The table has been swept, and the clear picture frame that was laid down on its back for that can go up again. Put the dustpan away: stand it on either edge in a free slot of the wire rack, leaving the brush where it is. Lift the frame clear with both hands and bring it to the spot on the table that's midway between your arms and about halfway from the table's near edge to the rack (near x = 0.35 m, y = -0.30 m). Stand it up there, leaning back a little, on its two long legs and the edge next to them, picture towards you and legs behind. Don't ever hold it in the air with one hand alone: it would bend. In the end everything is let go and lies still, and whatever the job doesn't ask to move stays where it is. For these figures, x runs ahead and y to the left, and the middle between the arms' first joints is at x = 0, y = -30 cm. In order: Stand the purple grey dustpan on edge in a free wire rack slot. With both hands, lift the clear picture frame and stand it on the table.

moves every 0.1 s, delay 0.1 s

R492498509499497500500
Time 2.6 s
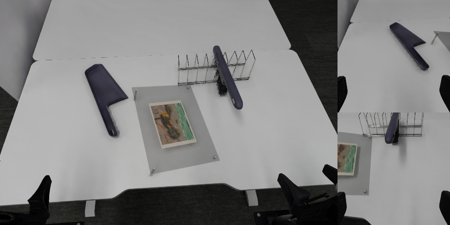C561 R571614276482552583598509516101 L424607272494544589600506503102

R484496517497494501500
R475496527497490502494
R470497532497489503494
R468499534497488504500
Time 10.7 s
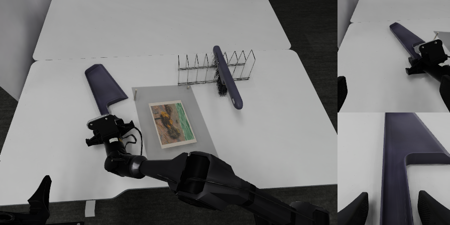C561 R442671337463545581591501541053 L424607272494544589600506503102

R498505502
R498502502500499501460
R498500502500499501460
R498499503500499501462
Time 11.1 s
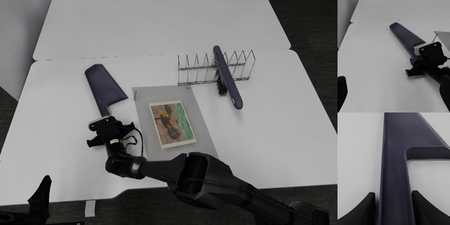C561 R443673337463546581591502540034 L424607272494544589600506503102

R498499502500499501471
R499499502500499501471
R499499502500499501471
hold
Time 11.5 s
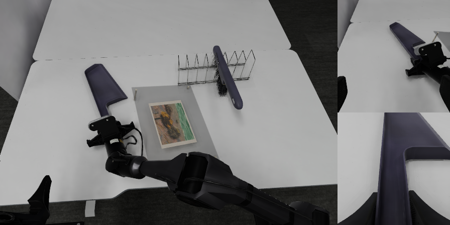C561 R442673337463545581591502541030 L424607272494544589600506503102

hold
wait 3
R498488500500500501490
R496477500501500502490
R491456500501499509490
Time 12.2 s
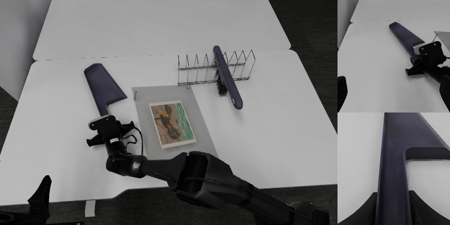C561 R442672337462545581591503541030 L424607272494544589600506503102

R489436500503498515490
R492429502502497520490
R496430503502495523490
R513437508499495523490
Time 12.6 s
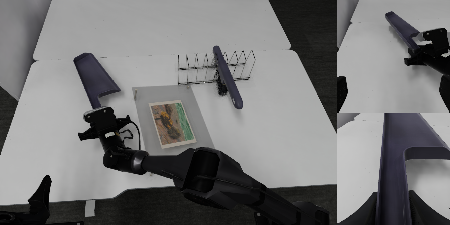C561 R439656337453539579588517544030 L424607272494544589600506503102

R527443512496495522490
R536454516495498517490
R538463517496500513490
R537469516498501509490
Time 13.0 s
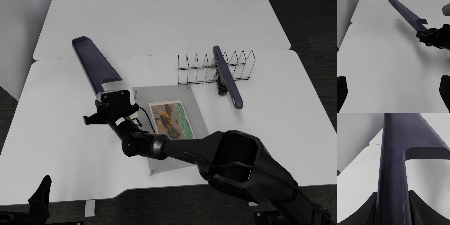C561 R447641341442533575580539545030 L424607272494544589600506503102

R525478510499500506490
R526479510500501504490
R530478511500502504490
R536477514500503504490
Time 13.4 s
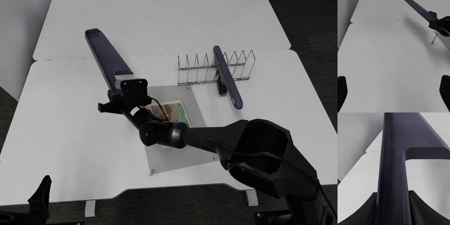C561 R457636345441533574578546542030 L424607272494544589600506503102

R528479513501503504490
R529479513501504504490
R532479513501504504490
R537478513501504504490
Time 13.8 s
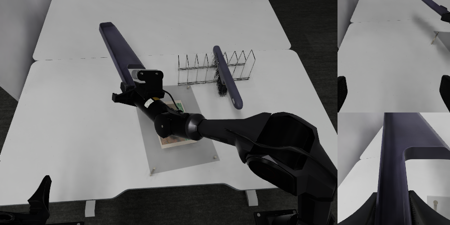C561 R467632350443533575578550537030 L424607272494544589600506503102

R528480511502504503490
R529480511503504504490
R533479511502505504490
R538477512502505504490
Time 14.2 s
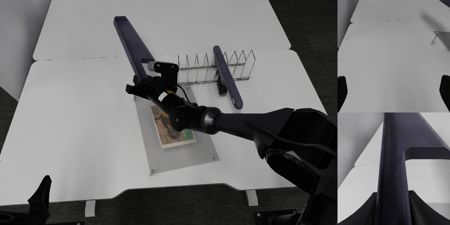C561 R478629353446533577579552533030 L424607272494544589600506503102

R529479511503504503490
R530479510503504504490
R533479509503505504490
R538478509503505504490
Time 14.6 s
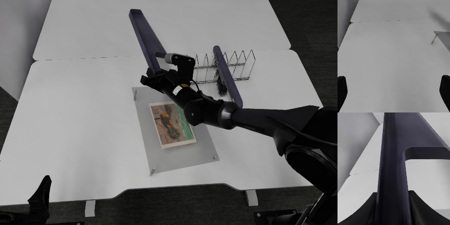C561 R488625357449532580578555528030 L424607272494544589600506503102

R529480508503504503490
R530480508503504504490
R533479508503505505490
R538478508502505505490
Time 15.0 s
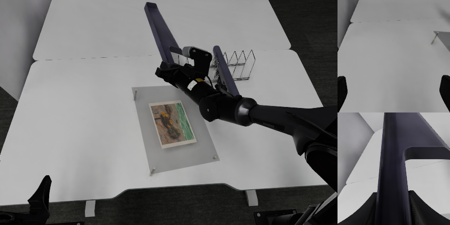C561 R499621360452531582578558524030 L424607272494544589600506503102

R530480507503504504490
R530480505503504505490
R533480504502505505490
R539478504502505506490
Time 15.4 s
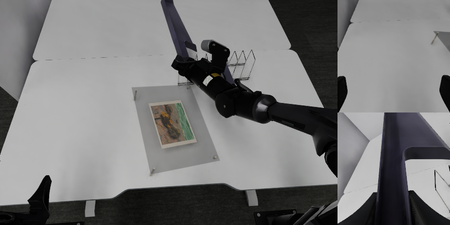C561 R510618362455529584576562519030 L424607272494544589600506503102

R530481504503504505490
R530481503502504506490
R533482502501504507490
R538480501500504509490
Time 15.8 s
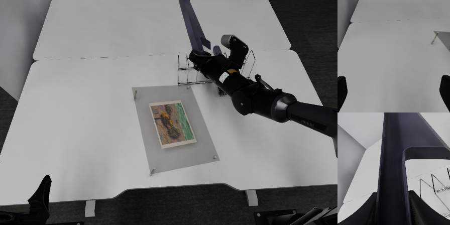C561 R521614364458529586574566514030 L424607272494544589600506503102

R529483502501503507490
R529486500499504507490
R532489498497504508490
R538489497496505510490
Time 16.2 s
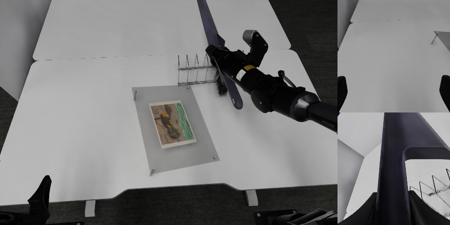C561 R533611365461529587569572507030 L424607272494544589600506503102

R528490498498503508490
R523495497497503507490
R520498496496503506490
R520499496495503507490
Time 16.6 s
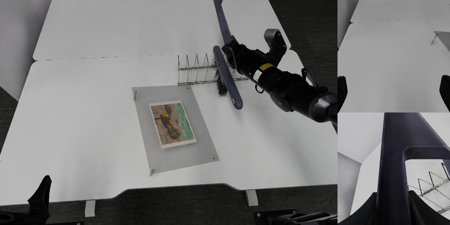C561 R544611365464532588562578497030 L424607272494544589600506503102

R519499497495503506490
R513497498497502505490
R510497498499501503490
R507496498500500503490
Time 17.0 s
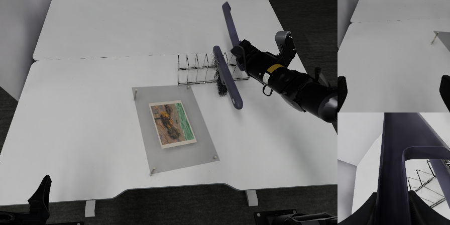C561 R550613364466537587557581488030 L424607272494544589600506503102

R506497498500500502490
R504497498500500502490
R504496499501500502490
R504496499501500502490
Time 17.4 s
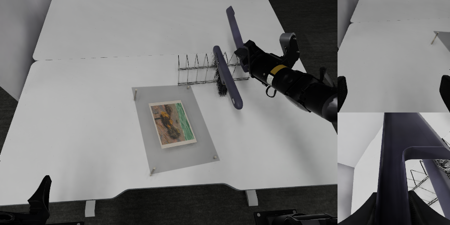C561 R553615364467539586555582485030 L424607272494544589600506503102

R503496499
R500495499
R497493499502498502490
R496492500502498502490
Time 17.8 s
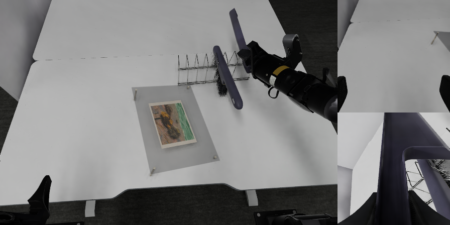C561 R555616364468540586554582482030 L424607272494544589600506503102

R496492500503498501490
R497492500503499501490
R498494500
R499496500
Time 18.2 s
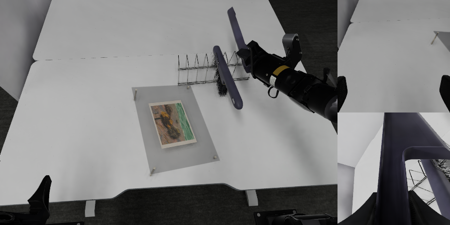C561 R554615364466539586554582484030 L424607272494544589600506503102

hold
hold
hold
hold
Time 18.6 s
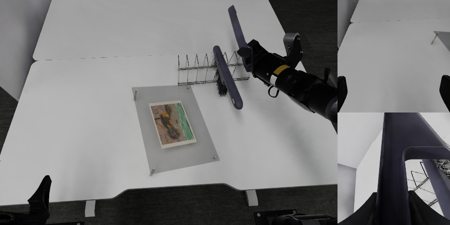C561 R554614364466538586554583485030 L424607272494544589600506503102

R504508500499500502490
R507515499499500505490
R513526500498500510490
R519536501497500514490
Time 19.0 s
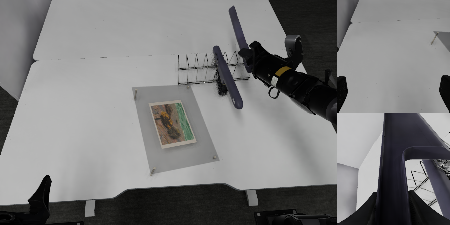C561 R556615363465536586551585485030 L424607272494544589600506503102

R516531502497500512490
R517530503498500514490
R520530506499500517490
R517527505499499516490
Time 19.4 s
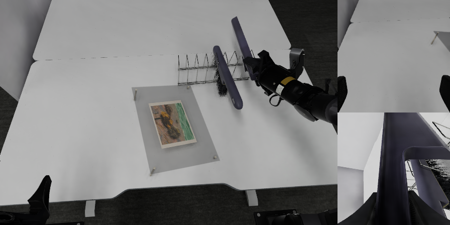C561 R562625364461533586538591483030 L424607272494544589600506503102

R514528504498500514490
R509527502499499512490
R507527502499498510490
R504520502499498507490
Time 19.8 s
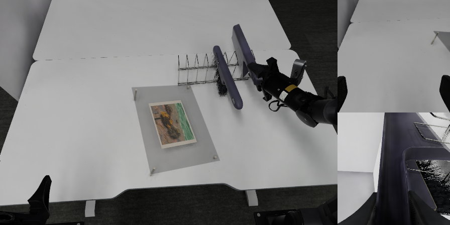C561 R568633366457527586523595481030 L424607272494544589600506503102

R503516501500499505490
R501514502500499504490
R501512502501499503490
R502511502500499503490
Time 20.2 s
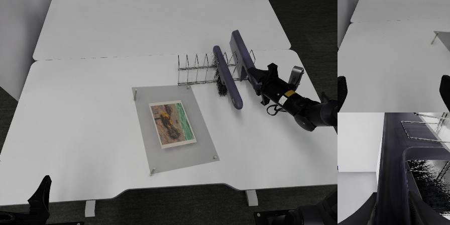C561 R569639366455526585518596480030 L424607272494544589600506503102

R503509502
R502509503500500503490
R501510503
R501509503
